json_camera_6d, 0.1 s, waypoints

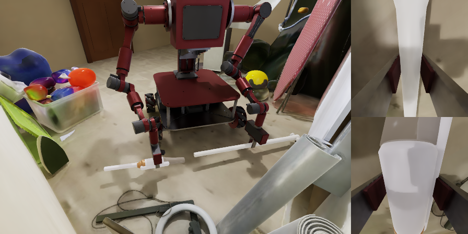R -112 268 1011, 1 82 57, 27 54 -79, 56. L 508 183 1137, 1 83 56, 26 54 -80, 26. Base. Camera 873, 0 -83 -56
{"right": {"position": [-0.112, 0.268, 1.011], "rotation": [0.963, -0.159, 0.216, 0.268, 0.545, -0.794], "gripper": 0.056}, "left": {"position": [0.508, 0.183, 1.137], "rotation": [0.966, -0.150, 0.212, 0.259, 0.539, -0.801], "gripper": 0.026}, "base": [0.000, 0.000, 0.000]}

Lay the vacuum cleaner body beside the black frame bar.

{"right": {"position": [-0.117, 0.264, 1.007], "rotation": [0.963, -0.157, 0.218, 0.269, 0.539, -0.798], "gripper": 0.016}, "left": {"position": [0.508, 0.181, 1.135], "rotation": [0.966, -0.152, 0.211, 0.260, 0.541, -0.800], "gripper": 0.000}, "base": [0.000, 0.000, 0.000]}
